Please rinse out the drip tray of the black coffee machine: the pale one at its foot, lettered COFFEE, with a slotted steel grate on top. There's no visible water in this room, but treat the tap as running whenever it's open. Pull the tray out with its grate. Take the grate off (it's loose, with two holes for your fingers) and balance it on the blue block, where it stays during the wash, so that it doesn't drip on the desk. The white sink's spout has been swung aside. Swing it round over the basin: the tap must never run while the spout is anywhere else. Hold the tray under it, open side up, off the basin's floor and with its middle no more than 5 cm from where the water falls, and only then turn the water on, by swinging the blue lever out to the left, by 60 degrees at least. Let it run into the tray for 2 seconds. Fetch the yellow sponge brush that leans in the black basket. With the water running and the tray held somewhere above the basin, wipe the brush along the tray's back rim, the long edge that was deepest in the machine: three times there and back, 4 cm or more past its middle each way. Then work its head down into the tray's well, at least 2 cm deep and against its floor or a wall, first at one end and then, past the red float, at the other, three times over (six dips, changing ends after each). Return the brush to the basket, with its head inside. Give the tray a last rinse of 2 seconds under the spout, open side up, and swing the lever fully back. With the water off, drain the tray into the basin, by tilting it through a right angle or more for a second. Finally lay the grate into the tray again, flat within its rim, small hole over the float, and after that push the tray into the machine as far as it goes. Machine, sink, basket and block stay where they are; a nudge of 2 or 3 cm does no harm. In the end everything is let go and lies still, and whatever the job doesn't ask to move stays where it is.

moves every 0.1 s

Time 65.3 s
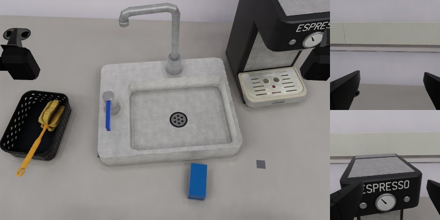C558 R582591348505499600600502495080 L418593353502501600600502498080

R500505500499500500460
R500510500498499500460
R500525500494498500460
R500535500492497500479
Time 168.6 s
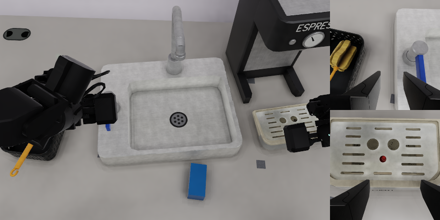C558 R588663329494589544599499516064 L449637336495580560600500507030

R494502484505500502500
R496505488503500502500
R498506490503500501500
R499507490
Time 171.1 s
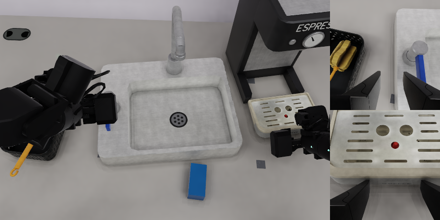C558 R582671337491578562599501514064 L449637336495580560600500507030

R495499530508500501500
R496498530509500502500
R495499529509500502500
R495499528508500501500
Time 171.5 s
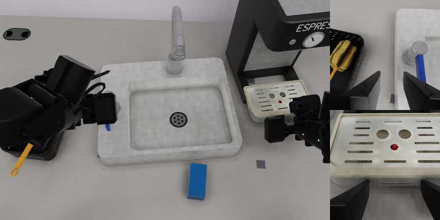C558 R581671349489570571599501514064 L449637336495580560600500507030

R497500517504500500500
R498499514503500500500
R498499515504500501500
R499499514503500501500
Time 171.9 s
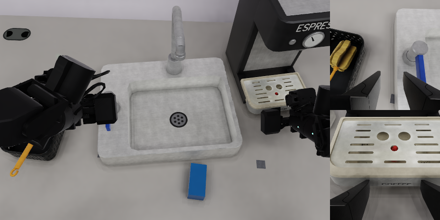C558 R580671355489566575599500514064 L449637336495580560600500507030

R499499511
R499500509501500500500
R498501508
R499500507
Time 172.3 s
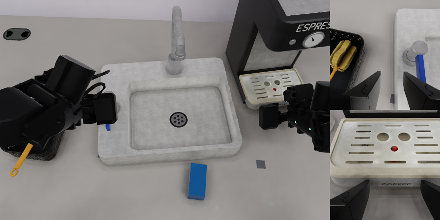C558 R579671359488565575599501515064 L449637336495580560600500507030

R499499507
R499500506
R500500505
R500500504
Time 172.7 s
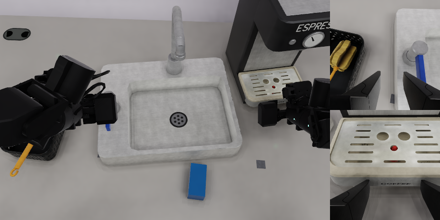C558 R579671361489565575599501514064 L449637336495580560600500507030

R499500504
R499499504
R499499503
R499497503
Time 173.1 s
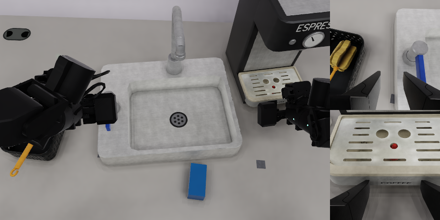C558 R579672361489566574599501514064 L449637336495580560600500507030

R500497503
R500497503
R500497502
R499497503
R499498503
R499497503
R500497503
R500498502
R499497503
R500497503
R500497503
R500498502
R499497503
R501496499
R501495495
R503489485
R504485475
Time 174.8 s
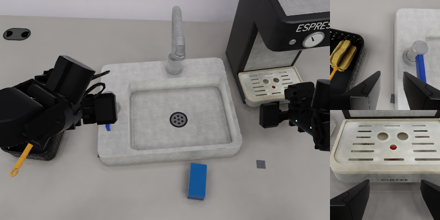C558 R580669357489565575599501514064 L449637336495580560600500507030

R505475469
R505468466
R503473473
R502482482
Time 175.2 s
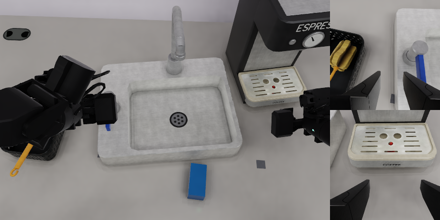C558 R581658346489565575599501514064 L449637336495580560600500507030

R501491492
R500497497
hold
hold
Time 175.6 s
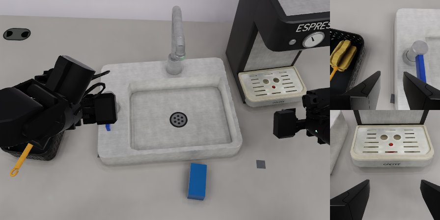C558 R581656345489565576599501514064 L449637336495580560600500507030

hold
hold
hold
hold
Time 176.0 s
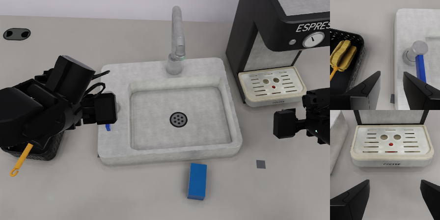C558 R581656345489565576599501514064 L449637336495580560600500507030

hold
hold
hold
hold
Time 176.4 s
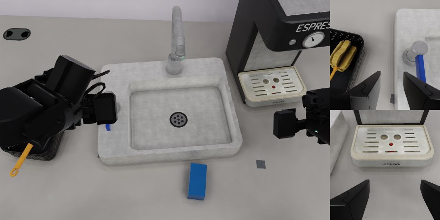C558 R581656345489565576599501514064 L449637336495580560600500507030

hold
hold
hold
hold
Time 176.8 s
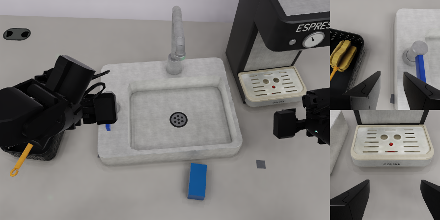C558 R581656345489565575599501514064 L449637336495580560600500507030

done
